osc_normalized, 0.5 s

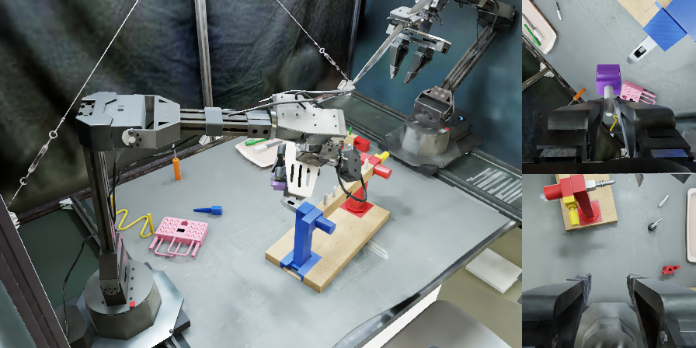R -1 -288 303, -1 44 -90, 100 1 -1, 31. L -42 133 230, 60 -2 -80, -62 62 -48, 9. Camera -573 586 755, 63 -49 -60, -62 -79 0

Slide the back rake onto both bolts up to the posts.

[0.000, 0.000, 0.000, 0.000, 0.000, 0.000, 0.00, -0.027, -0.128, 0.010, 0.383, 0.071, -0.389, 1.00]
